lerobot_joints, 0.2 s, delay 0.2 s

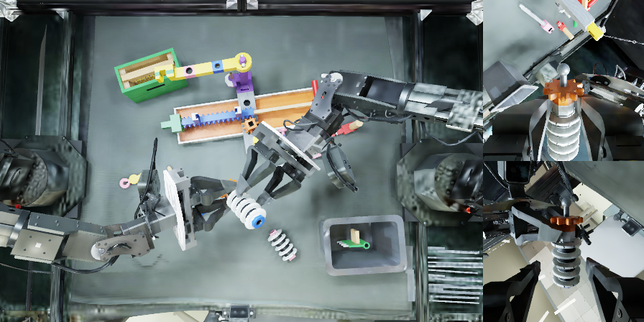R joints -26 7 27 -89 -75 6, -27 -23 231, -79 59 -14, -30 -59 -75, 56. L joints -20 -4 36 89 38 113, -26 10 200, 35 -83 -42, 77 0 64, 22. Camera -5 -7 717, 7 1 -100, 1 -100 0
{"right_j1.pos": -25.8, "right_j2.pos": 6.8, "right_j3.pos": 27.2, "right_j4.pos": -88.8, "right_j5.pos": -75.1, "right_j6.pos": 5.8, "right_grip.pos": 87, "left_j1.pos": -20.3, "left_j2.pos": -4.1, "left_j3.pos": 36.4, "left_j4.pos": 89.4, "left_j5.pos": 37.8, "left_j6.pos": 113.4, "left_grip.pos": 34}

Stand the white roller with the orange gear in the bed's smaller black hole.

{"right_j1.pos": -23.7, "right_j2.pos": 8.3, "right_j3.pos": 26.5, "right_j4.pos": -87.5, "right_j5.pos": -73.5, "right_j6.pos": 5.6, "right_grip.pos": 88, "left_j1.pos": -20.3, "left_j2.pos": -4.1, "left_j3.pos": 36.4, "left_j4.pos": 89.4, "left_j5.pos": 37.8, "left_j6.pos": 113.4, "left_grip.pos": 0}
